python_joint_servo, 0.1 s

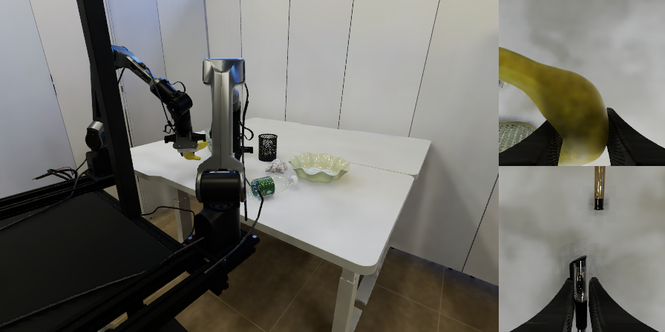R joints 40 123 -85 0 59 -1, 299 -38 35, -2 -1 -100, 67 -74 0, 9. L joints -60 101 -56 33 63 52, 226 132 78, 31 37 -88, -77 64 0, 32. Camera -314 -659 376, 70 62 -36, 66 -75 -1
right.servo_j([0.703, 2.140, -1.481, 0.005, 1.032, -0.013])
right.gripper.move(0.009)
left.servo_j([-1.043, 1.769, -0.977, 0.580, 1.107, 0.900])
left.gripper.move(0.032)

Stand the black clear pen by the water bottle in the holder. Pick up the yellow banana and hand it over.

right.servo_j([0.705, 2.027, -1.535, 0.005, 1.144, -0.013])
right.gripper.move(0.000)
left.servo_j([-1.048, 1.697, -1.042, 0.535, 1.214, 0.969])
left.gripper.move(0.000)
